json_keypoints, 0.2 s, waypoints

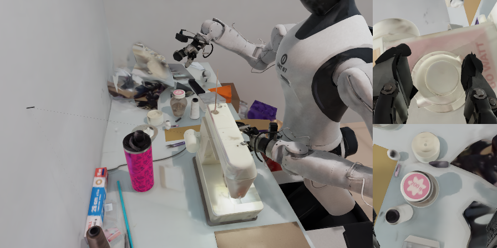R 455 -457 290, 74 28 -61, 36 -93 -1, 120. L 256 5 158, 54 -83 -15, 1 18 -98, 49. Camera 585 813 819, -11 -80 -58, -99 13 0
{"right": {"points": [366.5, -490.9, 363.8, 429.7, -391.2, 290.4, 479.8, -522.2, 289.6]}, "left": {"points": [190.7, 104.3, 176.2, 255.8, 11.3, 124.2, 255.5, -1.2, 192.1]}}

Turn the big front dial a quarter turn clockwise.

{"left": {"points": [190.6, 98.9, 191.0, 255.9, 12.9, 131.7, 255.5, -5.6, 184.1]}}
